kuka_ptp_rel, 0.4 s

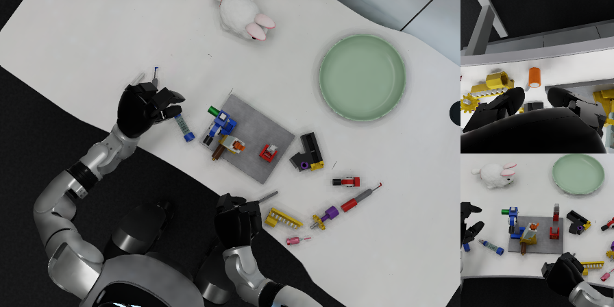R joints -42 -48 107 -23 -96 53 17, 246 -71 45, 63 -19 -75, 30 95 1, 28, tips -10 56 134, -11 92 132, -47 33 64. L joints -11 42 -24 10 27 -8 49, 359 165 149, 72 -55 -41, 48 -3 88, 29, tips 6 62 125, 8 99 131, 44 39 55. Camera 242 -26 1392, 6 4 -100, 50 -87 0

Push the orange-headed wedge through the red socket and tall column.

R: PTP_REL {A1 -1.87, A2 0.85, A3 3.13, A4 0.14, A5 0.56, A6 2.64, A7 0.86}
R: GRIP(35.1)
L: GRIP(33.7)
